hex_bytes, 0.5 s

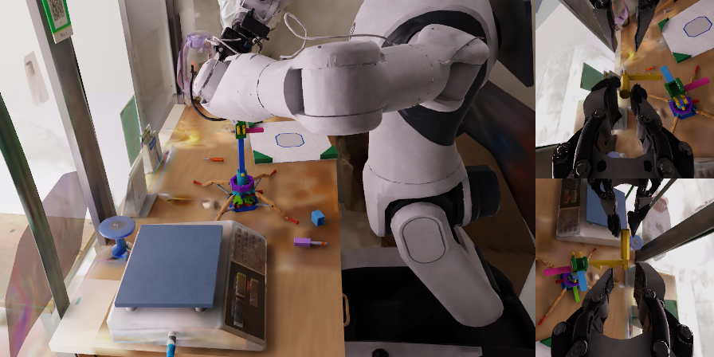R -111 447 1082, -33 46 -82, -86 -50 7, 26. L -121 453 1012, -16 39 91, 86 50 -6, 12. Camera 825, 0 58 82, 100 0 0

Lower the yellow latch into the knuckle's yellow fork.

8187E279F7FC877809C5C7FB7F97D67BF7D786FFFF
